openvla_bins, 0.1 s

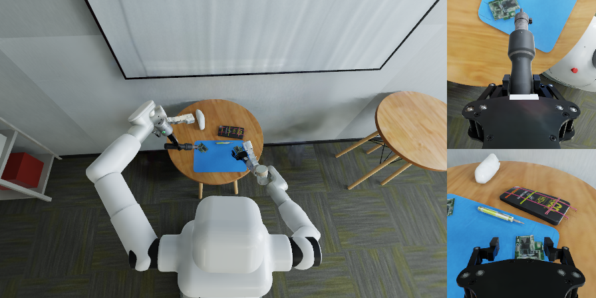R 89 8 1314, -40 -48 78, 89 -40 21, 61. L -236 -17 1176, 21 49 85, 44 73 -53, 30. Camera 1220, 2 -44 -90

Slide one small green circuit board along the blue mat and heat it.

130 129 130 127 129 129 226 128 128 128 128 128 128 64
